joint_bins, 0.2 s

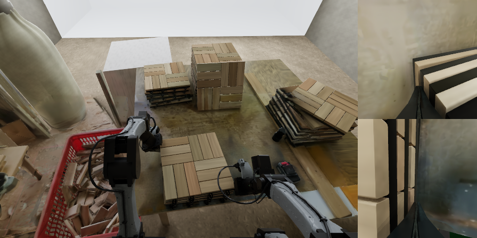R joints 0 66 30 -35 -22 -3, 220 -165 54, 29 38 -88, 18 -92 -34, 0. L joints 1 123 92 -56 22 -5, 414 176 42, 5 -38 -93, 9 -92 38, 0. Camera -69 63 825, 66 1 -75, 1 -100 -1

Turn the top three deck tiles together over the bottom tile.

127 128 128 128 127 128 0 129 128 128 128 129 129 0
